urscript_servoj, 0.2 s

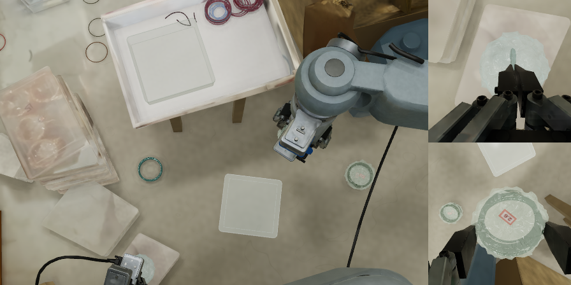R joints 3 34 -50 121 -16 -21 -87, 328 -179 336, -1 0 -100, 74 67 -1, 63. L joints 82 -25 20 -118 -52 27 -27, 176 213 110, 29 -18 -94, -54 -84 0, 3. Camera 139 45 1330, 22 -6 -97, -29 -96 0
servoj([0.0459, 0.5913, -0.8799, 2.1083, -0.2858, -0.3702, -1.5238]) # right
rq_move(96) # right
servoj([1.4303, -0.4331, 0.3557, -2.0599, -0.9055, 0.4744, -0.4692]) # left
rq_move(248) # left

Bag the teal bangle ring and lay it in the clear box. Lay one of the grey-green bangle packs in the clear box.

servoj([0.1605, 0.6355, -0.9463, 2.0893, -0.2329, -0.3974, -1.5302]) # right
rq_move(130) # right
servoj([1.4012, -0.4218, 0.3920, -2.0592, -0.9224, 0.4583, -0.4791]) # left
rq_move(255) # left
